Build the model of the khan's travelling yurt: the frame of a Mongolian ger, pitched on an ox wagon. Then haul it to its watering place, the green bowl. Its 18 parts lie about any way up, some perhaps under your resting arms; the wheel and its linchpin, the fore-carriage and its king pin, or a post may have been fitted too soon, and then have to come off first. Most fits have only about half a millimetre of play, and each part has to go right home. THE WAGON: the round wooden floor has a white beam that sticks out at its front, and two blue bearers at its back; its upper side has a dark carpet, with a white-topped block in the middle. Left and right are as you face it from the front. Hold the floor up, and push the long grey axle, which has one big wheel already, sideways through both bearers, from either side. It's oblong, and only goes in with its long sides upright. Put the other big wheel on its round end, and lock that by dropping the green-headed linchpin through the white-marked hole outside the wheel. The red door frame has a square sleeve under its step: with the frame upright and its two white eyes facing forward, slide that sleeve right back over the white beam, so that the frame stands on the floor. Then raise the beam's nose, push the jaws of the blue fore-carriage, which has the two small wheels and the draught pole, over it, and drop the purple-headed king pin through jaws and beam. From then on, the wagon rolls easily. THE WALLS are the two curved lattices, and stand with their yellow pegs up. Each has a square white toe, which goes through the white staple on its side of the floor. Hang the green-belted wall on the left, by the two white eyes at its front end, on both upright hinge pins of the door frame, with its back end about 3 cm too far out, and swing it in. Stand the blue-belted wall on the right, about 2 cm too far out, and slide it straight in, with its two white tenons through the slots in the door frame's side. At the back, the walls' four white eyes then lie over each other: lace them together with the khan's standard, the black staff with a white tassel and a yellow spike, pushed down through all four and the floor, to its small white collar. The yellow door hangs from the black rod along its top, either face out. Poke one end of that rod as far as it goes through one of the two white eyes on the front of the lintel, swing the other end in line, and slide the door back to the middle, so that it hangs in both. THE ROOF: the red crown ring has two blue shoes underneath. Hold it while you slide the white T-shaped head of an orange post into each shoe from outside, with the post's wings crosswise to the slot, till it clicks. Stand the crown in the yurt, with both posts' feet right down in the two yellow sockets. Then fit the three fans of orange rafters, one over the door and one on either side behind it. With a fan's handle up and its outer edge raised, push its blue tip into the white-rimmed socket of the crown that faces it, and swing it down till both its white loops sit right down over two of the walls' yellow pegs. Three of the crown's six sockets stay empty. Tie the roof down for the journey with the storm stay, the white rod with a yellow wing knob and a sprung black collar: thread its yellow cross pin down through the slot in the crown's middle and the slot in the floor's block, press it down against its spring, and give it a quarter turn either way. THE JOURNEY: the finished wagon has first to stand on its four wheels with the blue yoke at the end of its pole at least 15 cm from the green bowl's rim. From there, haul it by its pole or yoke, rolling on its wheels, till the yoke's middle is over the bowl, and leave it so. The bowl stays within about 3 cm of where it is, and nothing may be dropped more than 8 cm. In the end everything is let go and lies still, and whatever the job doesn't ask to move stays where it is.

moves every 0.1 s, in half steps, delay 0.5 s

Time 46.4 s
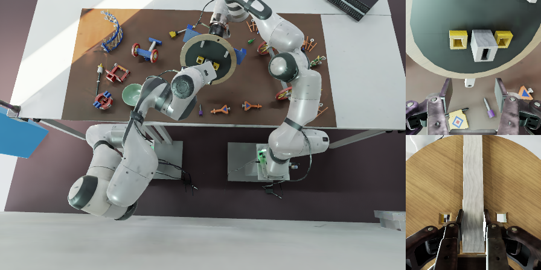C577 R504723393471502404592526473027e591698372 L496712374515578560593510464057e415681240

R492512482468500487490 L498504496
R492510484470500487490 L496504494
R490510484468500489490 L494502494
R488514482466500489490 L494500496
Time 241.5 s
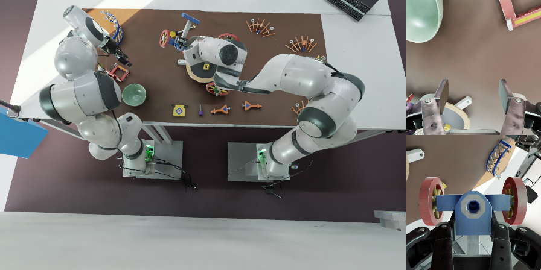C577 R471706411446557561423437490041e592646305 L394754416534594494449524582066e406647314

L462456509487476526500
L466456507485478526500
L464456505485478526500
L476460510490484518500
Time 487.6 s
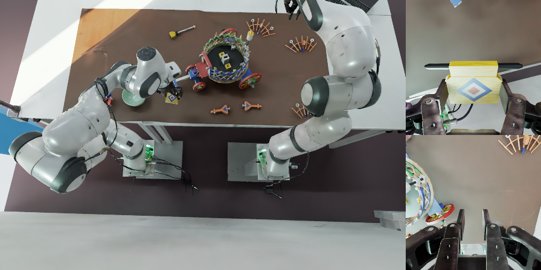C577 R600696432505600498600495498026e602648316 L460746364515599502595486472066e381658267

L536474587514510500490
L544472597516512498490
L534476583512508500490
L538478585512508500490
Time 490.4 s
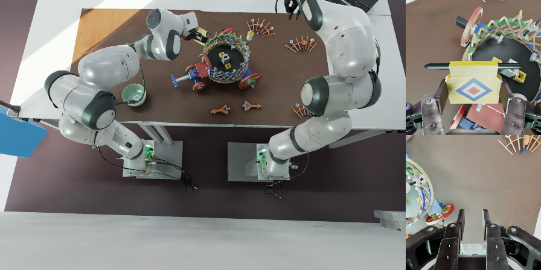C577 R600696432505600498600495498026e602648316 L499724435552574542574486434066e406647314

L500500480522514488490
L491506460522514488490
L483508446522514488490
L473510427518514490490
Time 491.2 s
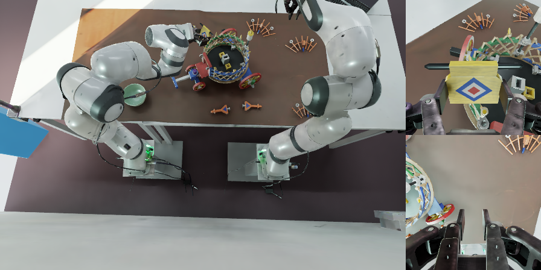C577 R600696432505600498600495498026e602648316 L502731436567554550562496421066e409648317

L481488448510510488490
L483488458510508488490
L485486466510508490490
L489482472510506490490
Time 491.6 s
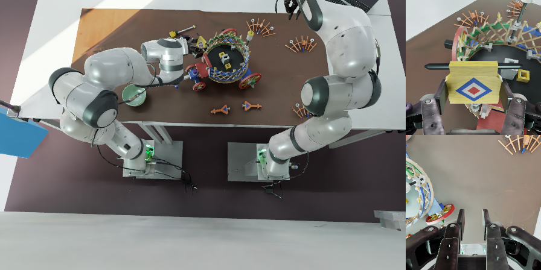C577 R600696432505600498600495498026e602648316 L497736424570551550559499419066e405647312

L492480478510506490490
L494478482510506490490
L496478484508506490490
L496478484508506490490
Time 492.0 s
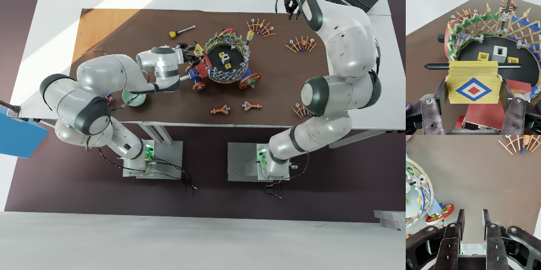C577 R600696432505600498600495498026e602648316 L494738418572549549557500418066e401646308

L496476484508504490490
L498474488508504492490
L500472492508504492490
L504470498508504492490
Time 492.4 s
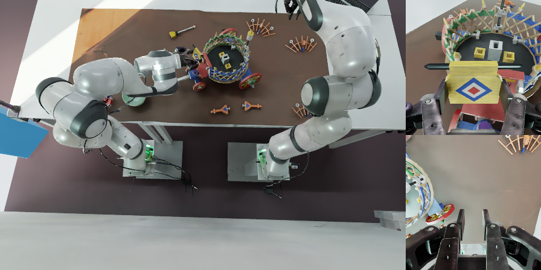C577 R600696432505600498600495498026e602648316 L492740414573547549556500417066e399646305

L504470500508504492490
L506470502508504492490
L506470502506504492490
L504474502506502494490
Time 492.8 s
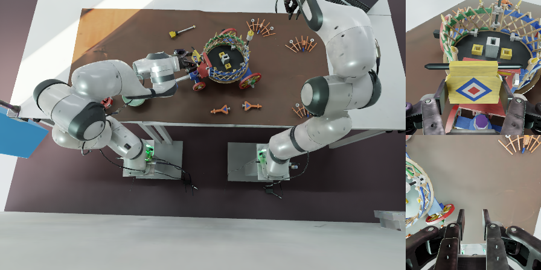C577 R600696432505600498600495497026e602648316 L491741413574547549555500417066e398646304

L500484500
L500492498
hold
hold
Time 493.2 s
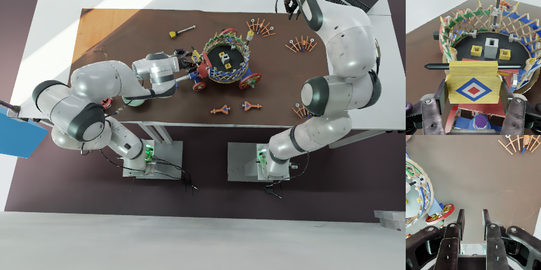C577 R600696432505600498600495497026e602648316 L492739413575545549554501416066e398646303

hold
hold
hold
hold
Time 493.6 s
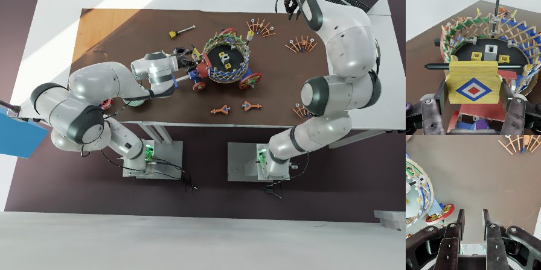C577 R600696432505600498600495497026e602648316 L492736412576542549554502416066e397646301

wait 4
R492458498500498500509
R484414498498498500509
R460394497496494500517
R436390501494490500509
R416430510490486500517
R404472520488484500509
R403502526486484498508
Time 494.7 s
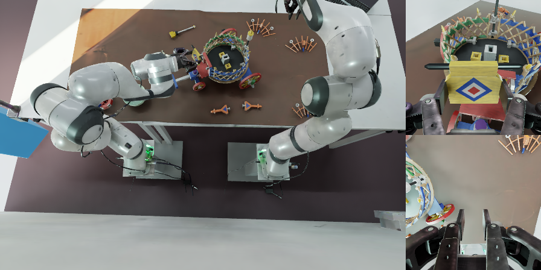C577 R599691431505600498600495498035e601648317 L492737412576542550554501416066e397646301

R407524524486486498510
R410532520486486498510
R410536514486486500509
R434526511488490500500
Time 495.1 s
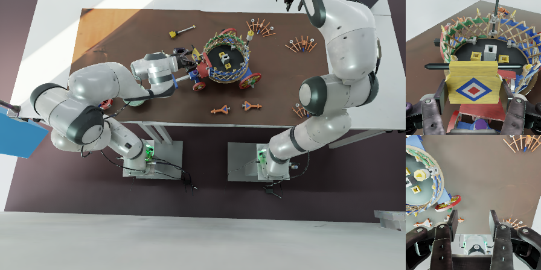C577 R589679428504600497600496504053e599649319 L492737412576542550554501416066e397646301

R434528509490492500511
R432534509490492500511
R422542506490490500511
R436536509490492500500
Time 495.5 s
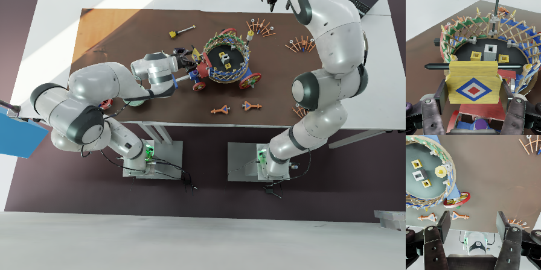C577 R576684429505600492599496513063e595651325 L492737412576543549554501416066e397646301

R436542509490492500509
R434548511490492500509
R426556511490490500508
R438546513492492500500
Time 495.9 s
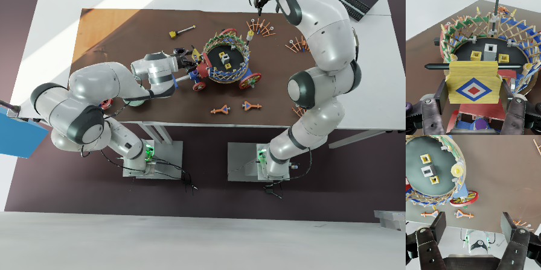C577 R564689428506599488598497519074e592653328 L492737412576543549554501416066e397646302

R436552515494492500500
R436556515494492502500
R430564515494492502500
R444554513494494502500
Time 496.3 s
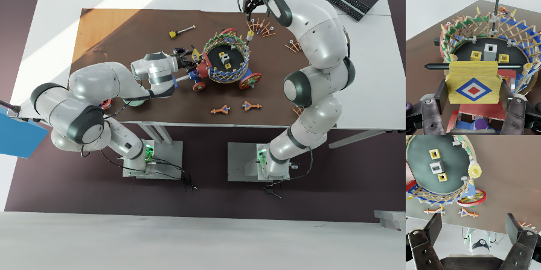C577 R555695427507598484597497524083e589654331 L492737412576543549554501416066e397646302

R444562511494494500500
R444568509494492500500
R438578509492492502500
R450566507494494502500
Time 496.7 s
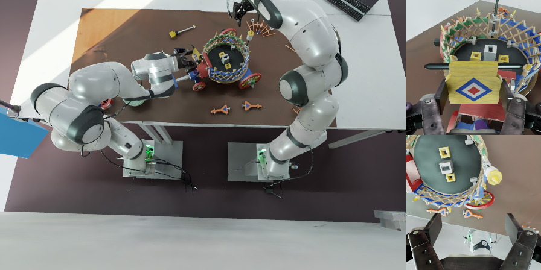C577 R546703427508598481596498529083e586656334 L492737413576542549554501416066e397646302

R456572509494496502500
R460578509494496502500
R458588507494496502500
R468572507
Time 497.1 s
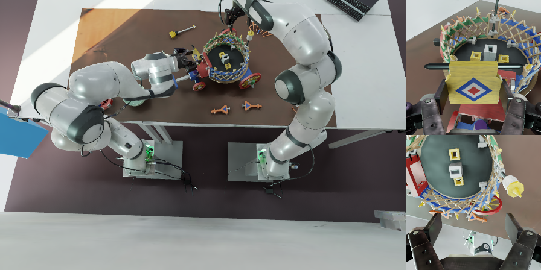C577 R539710427509598480594499533083e584658336 L492737413576543549554501416066e397646302

R474578505
R478584506498498500500
R480590504
R484576502
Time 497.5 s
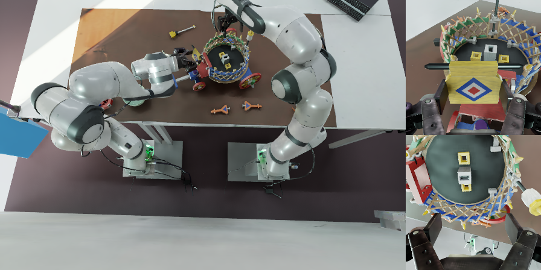C577 R533721427509597477593500536083e581660338 L492737413576542549554501416066e397646302

R490570500
R494560500
R496556502
R496550500
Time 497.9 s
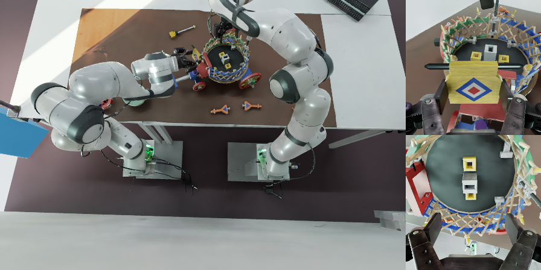C577 R530731427509597477593500537083e580661338 L492737413576542549554501416066e397646302

R496542500
R496534502
R496530502
R496526502
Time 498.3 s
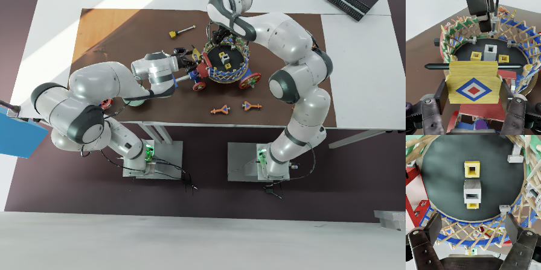C577 R530740426509597477593500538083e580661338 L492737413576542549554501416066e397646302

R496526502
R496526502
R496522502
R494516504
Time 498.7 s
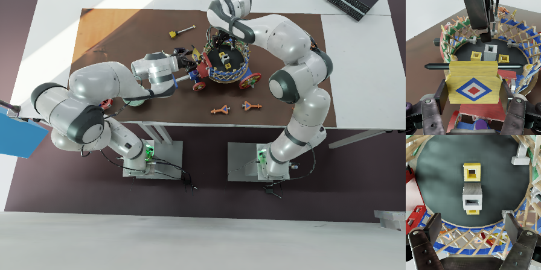C577 R530745426510597476593500538083e580661338 L492737413576543549554501416066e397646302

R494510504
R494506504
R494506504
R494506504
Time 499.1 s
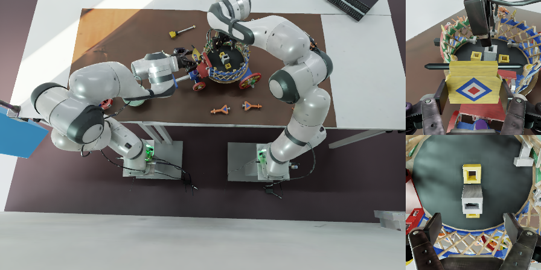C577 R530748425510597476593500538083e580661338 L492737413576543549554501416066e397646302

R496506504
R498506506
R500506506
R502506506
R502504506
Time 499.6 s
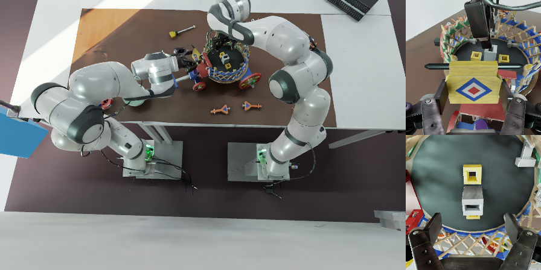C577 R530748425509597476593500538083e580661338 L492737413576543549554501416066e397646302

R502502506
R500500504
R498498504
R498498502
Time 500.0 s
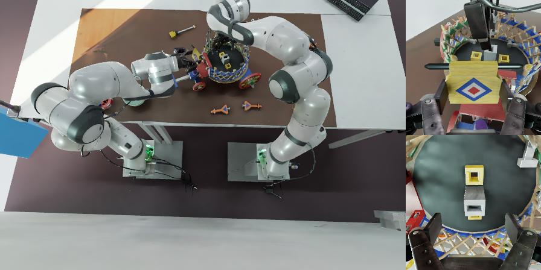C577 R529748425509597476593500537083e580661338 L492737413576543549554501416066e397646302

R498498504
R500498504
R500498504
R500498504
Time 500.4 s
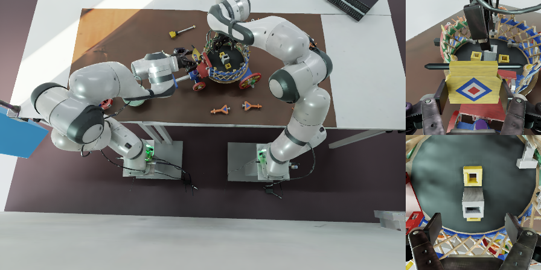C577 R529749426509597476593501537083e580661339 L492737413576543549554501416066e397646302

hold
hold
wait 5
R504516494
R506530490
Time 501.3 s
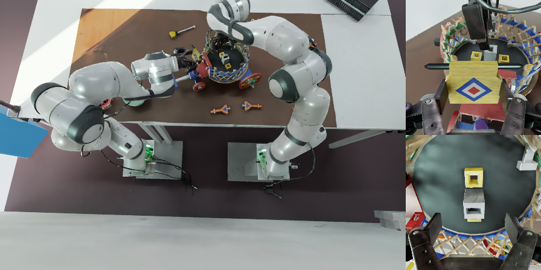C577 R529749426509597476593501537083e580661339 L492737413576543549554501416066e397646302

R508540488
R508544486
R506534488
R508528488
R506524488
R508524488
R508524486
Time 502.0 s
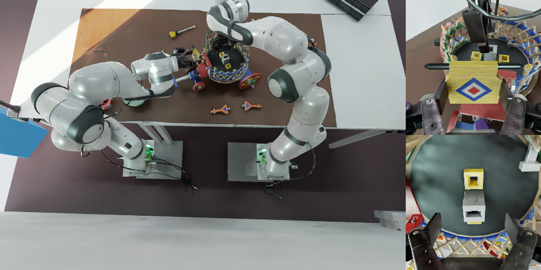C577 R529753426509596475593501537083e580662340 L492737413576543549554501416066e397646302

R508524486
R508524486
R508518488
R506512488
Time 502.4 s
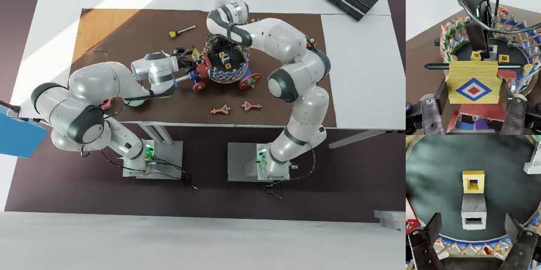C577 R529756425509596475593501537083e580662340 L492737413576543549554501416066e397646302

R506508490
R506504490
R506504490
R506504490
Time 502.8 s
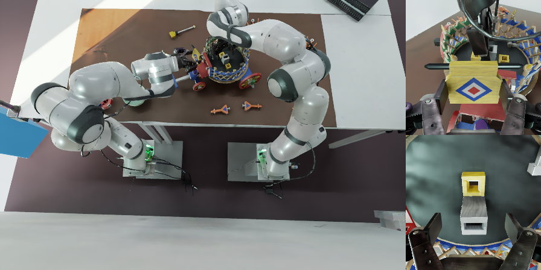C577 R530759424509596475593501537083e580662340 L492737413576543549554501416066e397646302

R506502490
R506498490
R506494492
R504492494
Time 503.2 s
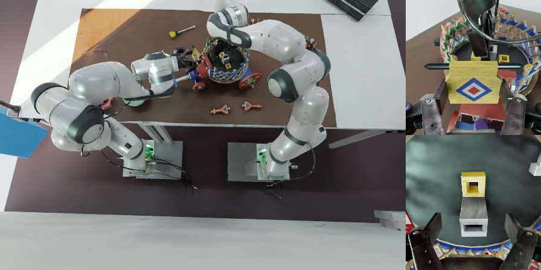C577 R530759424509596475593501537083e580662340 L492737413576543549554501416066e397646302

R502494496
hold
hold
R498504504
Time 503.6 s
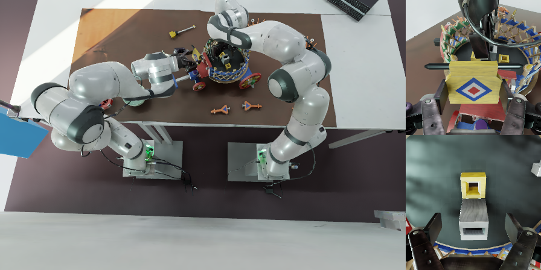C577 R530760423509597476593500537083e580661339 L492737413576543549554501416066e397646302

R498504504
R498504504
R498504504
R498504504
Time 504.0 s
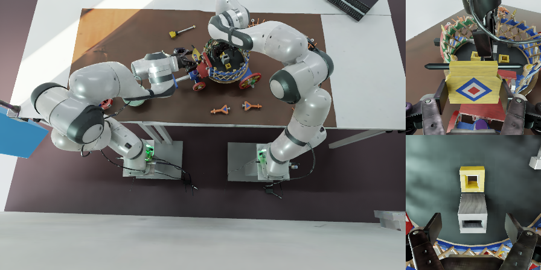C577 R531759423509597476593500537083e581660338 L492737413576543549554501416066e397646302

R498504504
R498504504
R498504504498500500460
R498504504498500500460
R498502504498500500460
R498500504500500500460
R498496506500500502460
R498496506500500502461
R498496506500500502468
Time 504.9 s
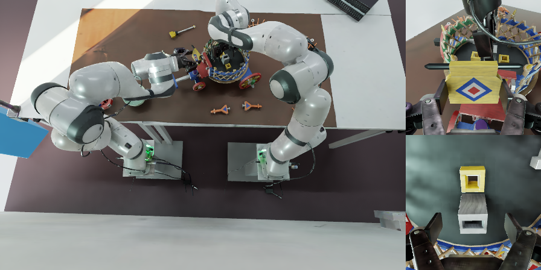C577 R531760422509597476593500537058e580661338 L492737413576543549554501416066e397646302

R498496506500500502468
R498496504500500502468
R498496504
R498496504
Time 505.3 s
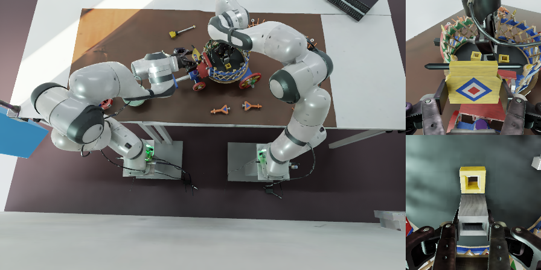C577 R531760422510597476593500537034e580661338 L492737413576543549554501416066e397646302

R498496504
R498496502
R498496500
R498496500
R498496498
R498496498
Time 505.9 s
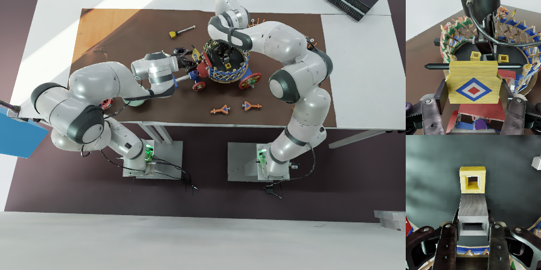C577 R531760423509597476593500537034e580661339 L492737413576543549554501416066e397646302

R498496498
R498496498
R498496498
R498496498
R498496498 L502518500
R498496498 L504532502
R500496498 L506542502
R500496498 L508550502
R500496498 L510548502
R500496498 L508542504
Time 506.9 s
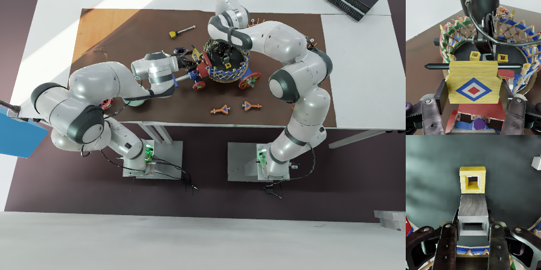C577 R531760423509597476593500537034e580661339 L492737413576543550554501416066e398646302

R500496498 L506536506
R500496498 L504530506
R500498498 L504528508
L504528508
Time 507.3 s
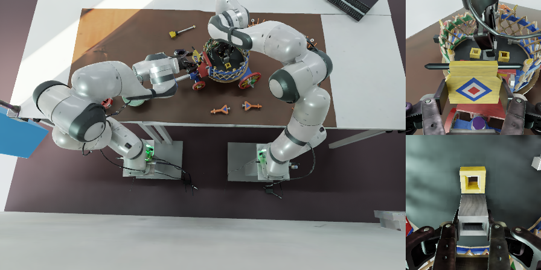C577 R531760423509597476593501537034e580661339 L492741412575543550555502416066e399646304

L504522506
L502518506
L502512506
L502510506
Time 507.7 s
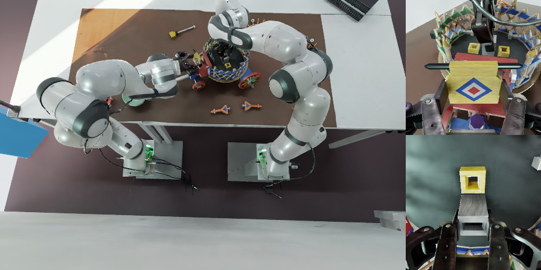C577 R530760423509597476593501537034e580661339 L493745412575544550555502416066e401646306

L502508506
L502508506
L500510506
L500508504
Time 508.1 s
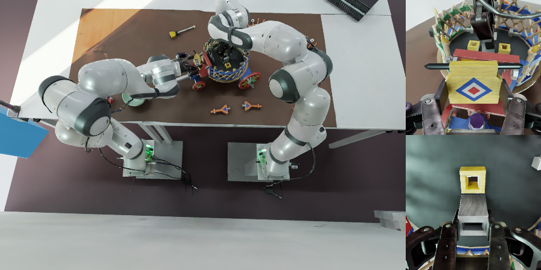C577 R530760423509597476593501537034e580661339 L493747412575544550554502416066e402646307

L500506502
hold
hold
L500496498
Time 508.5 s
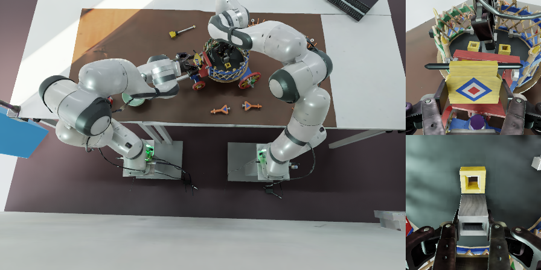C577 R530760423509597476593501537034e580661339 L493747413576543550554502416066e402646308

L500496498
hold
hold
hold
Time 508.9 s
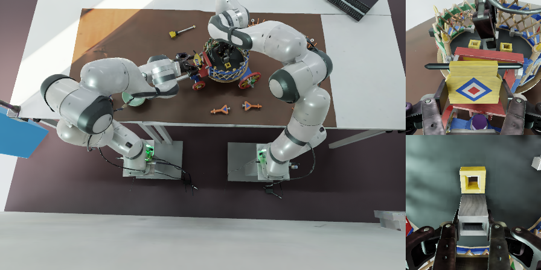C577 R530760423509597476593501538034e580661339 L493748413576543549554501416066e403646309

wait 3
L504508502
L506516506
L508520506
L510528508
L510532510
L510534512
L510530512
L510528514
L512528516
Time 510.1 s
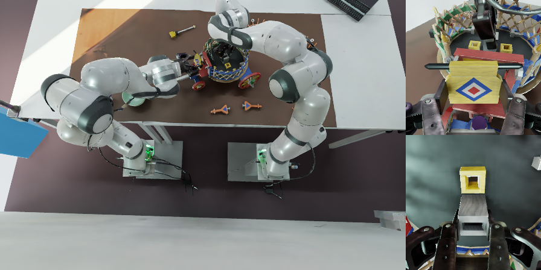C577 R530760423509597476593501538034e580661339 L494749413576542550554502416066e404646310

L512526516
L510522514
L508518514
L506514512
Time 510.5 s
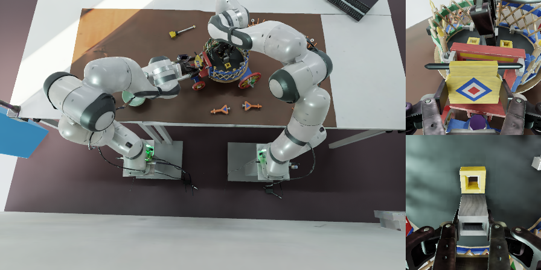C577 R530760423509597476593501538034e580661339 L495752413576542550554501416066e405647311

L504512512
L504510512
L504510510
L504508508
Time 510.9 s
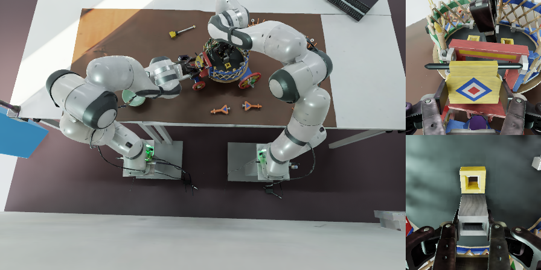C577 R530760423509597476593501538034e580661339 L495754414576542550554501416066e406647313

L502506504
hold
hold
L500496498
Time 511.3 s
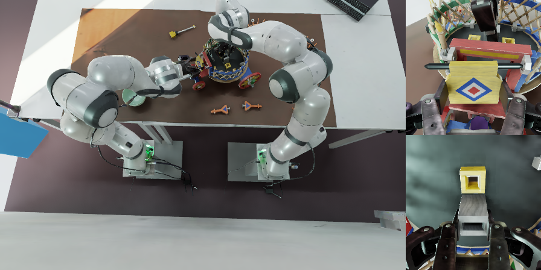C577 R530760423509597476593501538034e580661339 L496754415576542550554501416066e407647314

L500496498
L498496498
L498496498
L498496498
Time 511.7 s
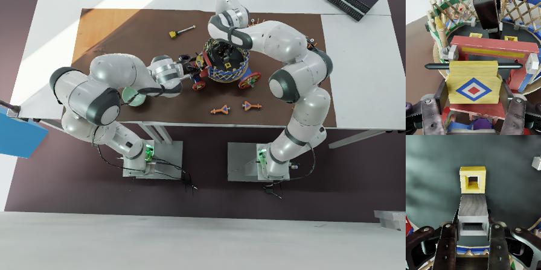C577 R530760423509597476593501537034e580661339 L496755416576543549554501416066e408647315

L498498498
L498498498
L498498498
L500496496500498498490
L502496494
L502496490
L504496488
L504498484
L504498482
L506498480
L504498478
L502498480
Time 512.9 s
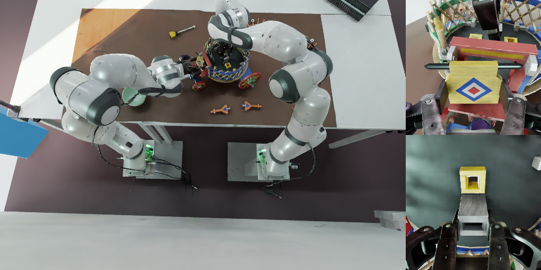C577 R530760423509597476593501537034e580661339 L497755415576542550555501416066e408647315

L500498482
L498500482
L498500482
L498500482
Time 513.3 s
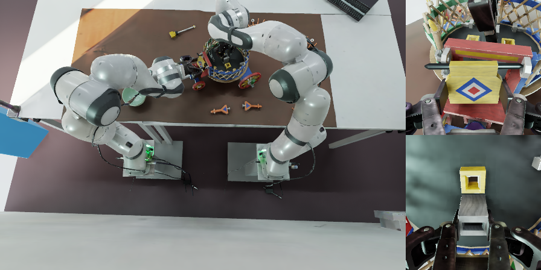C577 R530760423509597476593501537034e580661339 L498755414576542550555501416066e408647315

L498498484
L498498484
L500498488
L500498492
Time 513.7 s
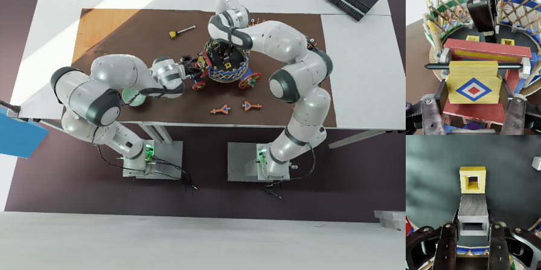C577 R531760423509597476593501537034e580661339 L498755414576542551555501417066e408647315

hold
L498498506
L498500508
L498500508
